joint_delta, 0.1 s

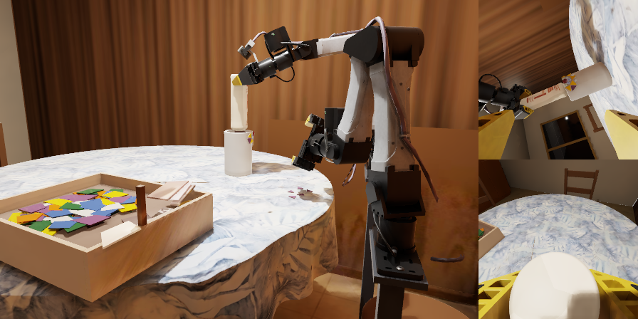R joints 15 88 79 -15 1 1, 469 -187 314, 89 22 -40, 24 -97 0, 55. L joints -61 100 25 71 -7 112, 224 -55 147, 58 -81 -7, 28 28 -92, 94. Camera 87 989 326, 30 -93 -22, -95 -30 0

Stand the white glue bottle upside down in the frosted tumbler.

R502501478520500505460 L500500500500500500501
